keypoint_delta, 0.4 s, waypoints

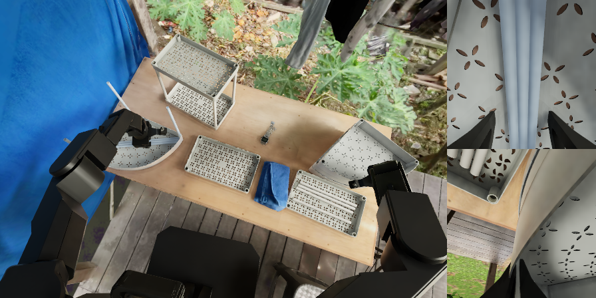R 546 890 189, 34 94 6, -16 -1 99, 3. L -339 1009 396, 0 100 0, 8 0 -100, 50. Camera 1026, -1 94 34, 100 1 0

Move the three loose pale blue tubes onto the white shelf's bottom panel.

R501500501497500503499501494 L499500499501501508501501494
